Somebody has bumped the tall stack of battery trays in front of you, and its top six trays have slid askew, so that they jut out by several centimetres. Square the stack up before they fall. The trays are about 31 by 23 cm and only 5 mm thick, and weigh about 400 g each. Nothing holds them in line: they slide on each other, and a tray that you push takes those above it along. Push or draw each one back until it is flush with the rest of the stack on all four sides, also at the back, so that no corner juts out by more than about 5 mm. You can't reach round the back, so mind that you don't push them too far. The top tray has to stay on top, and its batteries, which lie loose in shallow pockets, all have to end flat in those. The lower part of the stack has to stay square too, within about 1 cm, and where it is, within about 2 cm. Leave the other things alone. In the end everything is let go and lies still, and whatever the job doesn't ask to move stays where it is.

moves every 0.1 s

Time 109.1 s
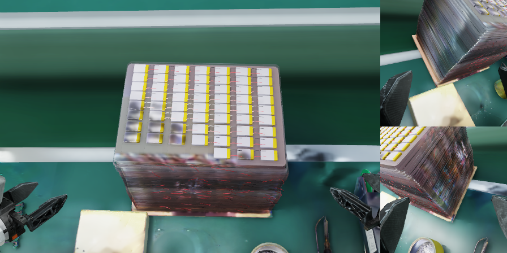C560 R561672323443538573581539543082e580669253 L434671319559536572580461453082e417666250

L503504511
L503506515
L503506516
L504506516
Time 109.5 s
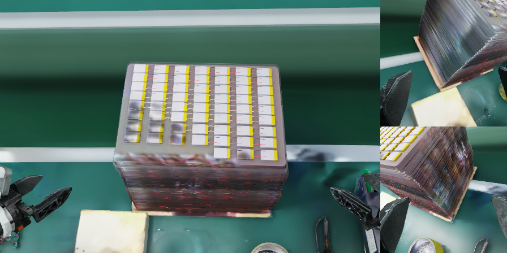C560 R561672324443538573581539544082e580669253 L435673324559536572580462454082e417666253

L504506516
L504504512
L505504512
L506503513
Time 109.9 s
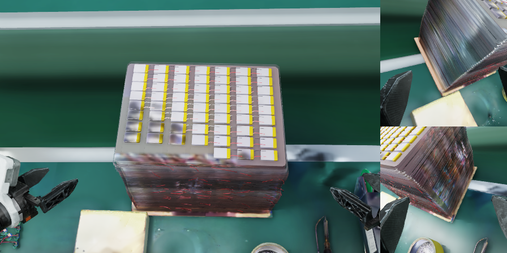C560 R561672324443538573581539544082e580669253 L436675328559537572580462454082e418666256

L507503515
L507504515
L507505515
L506505514
